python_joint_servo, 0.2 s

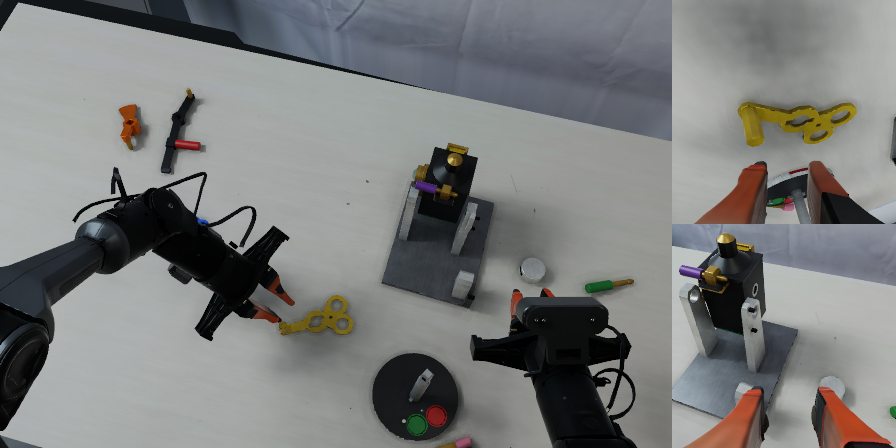R joints 17 77 -30 4 -10 -3, 350 -193 185, 83 22 -50, 25 -97 0, 28. L joints -2 110 -59 -51 54 -34, 309 111 66, -3 -61 -80, 88 -40 27, 22. Camera 68 -32 895, 41 10 -91, 25 -97 0
right.servo_j([0.300, 1.337, -0.529, 0.069, -0.177, -0.047])
right.gripper.move(0.028)
left.servo_j([-0.033, 1.915, -1.027, -0.897, 0.937, -0.595])
left.gripper.move(0.022)

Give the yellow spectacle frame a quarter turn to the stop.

right.gripper.move(0.027)
left.servo_j([0.014, 1.939, -1.066, -0.855, 1.017, -0.698])
